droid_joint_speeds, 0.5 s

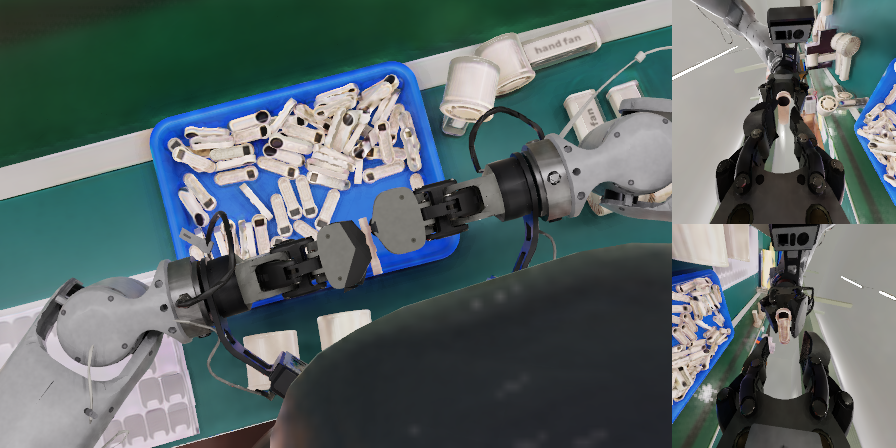R joints -13 -29 -21 -106 -128 34 -28, 296 -32 243, -1 100 -6, -17 5 98, 44. L joints 68 -46 -39 -101 147 25 43, 282 -6 237, 1 -100 6, 18 -5 -98, 15. Camera 183 42 1022, 16 -4 -99, -26 -96 0

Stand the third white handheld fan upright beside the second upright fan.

[0.23, 0.37, -0.02, -0.06, -0.05, -0.37, -0.29, 0.62, 0.09, 0.12, -0.03, -0.12, -0.41, -0.32, -0.05, 1.00]
